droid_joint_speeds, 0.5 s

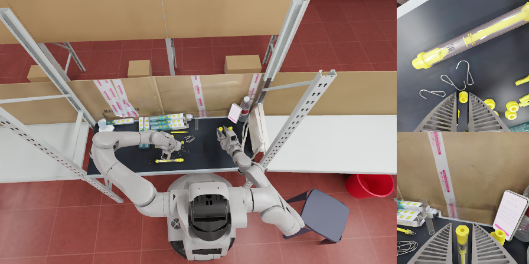R joints -95 -35 -10 -140 38 -38 -23, 517 -133 159, 87 24 -43, 26 -97 -1, 33. L joints -24 52 132 -114 63 -22 -35, 472 150 20, 31 -15 -94, 42 91 0, 18. Camera -173 45 1453, 46 -2 -89, -5 -100 0

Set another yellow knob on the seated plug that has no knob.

[0.00, 0.00, 0.00, 0.00, 0.00, 0.00, 0.00, 0.71, 0.00, 0.00, 0.00, 0.00, 0.00, 0.01, 0.00, 0.93]
